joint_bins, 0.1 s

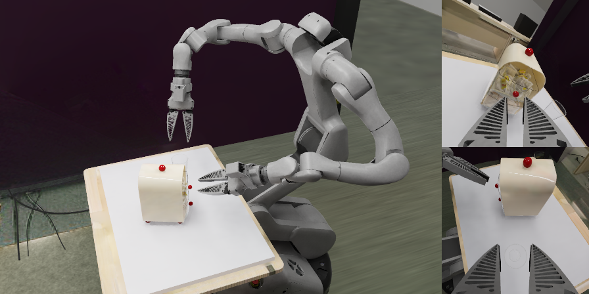R joints -8 -68 -56 -128 49 -71 40, 482 -134 205, 21 40 -89, 92 -38 4, 60. L joints 102 36 -13 -135 -69 42 1, 472 124 156, 72 -56 -42, -34 -80 49, 32. Camera 816 1244 1123, -29 -77 -56, -94 35 0

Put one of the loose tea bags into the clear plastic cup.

128 128 128 128 128 128 128 126 123 128 133 131 129 128 129 69
